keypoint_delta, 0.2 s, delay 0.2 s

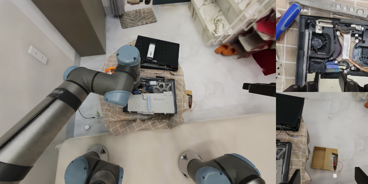R 399 313 122, 3 86 50, 100 -1 -4, 87. L -38 559 204, 0 100 -1, 100 0 6, 36. Camera 628, -3 95 32, 100 3 0

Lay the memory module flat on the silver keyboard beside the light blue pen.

R500500500496500500505500500 L323512581495500504505500497
